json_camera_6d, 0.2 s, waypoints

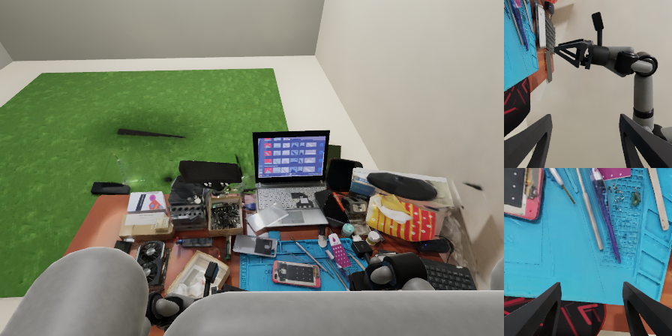R 309 342 704, -3 56 83, 99 -10 10, 52. L -3 327 613, 98 -13 13, 0 -70 -71, 57. Base. Camera 864, 0 -70 -72
{"right": {"position": [0.309, 0.342, 0.704], "rotation": [-0.139, -0.822, 0.553, 0.990, -0.099, 0.102], "gripper": 0.052}, "left": {"position": [-0.003, 0.327, 0.613], "rotation": [-0.184, -0.702, 0.688, -0.001, -0.700, -0.714], "gripper": 0.057}, "base": [0.000, 0.000, 0.000]}

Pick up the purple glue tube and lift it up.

{"right": {"position": [0.308, 0.343, 0.704], "rotation": [-0.139, -0.822, 0.553, 0.990, -0.098, 0.103], "gripper": 0.052}, "left": {"position": [-0.002, 0.327, 0.613], "rotation": [-0.186, -0.702, 0.687, -0.002, -0.699, -0.715], "gripper": 0.057}, "base": [0.010, -0.002, 0.003]}
